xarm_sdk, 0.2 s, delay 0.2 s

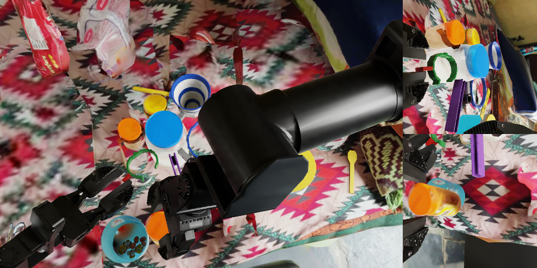R 249 66 187, -2 41 -91, -100 -3 1, 51. L 366 128 127, 52 -75 -40, -85 -52 -12, 18. Camera 158 6 865, 34 -8 -94, -23 -97 0
right.set_servo_cartesian([248.7, 65.6, 186.7, 179.4, 24.1, -88.2])
right.set_gripper_position(529)
left.set_servo_cartesian([365.7, 128.3, 127.2, -163.4, -65.2, -73.7])
left.set_gripper_position(187)

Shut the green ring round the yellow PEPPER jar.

right.set_servo_cartesian([254.3, 88.9, 199.0, 179.8, 24.2, -85.7])
right.set_gripper_position(104)
left.set_servo_cartesian([370.5, 135.5, 127.4, -156.6, -63.2, -83.1])
left.set_gripper_position(199)
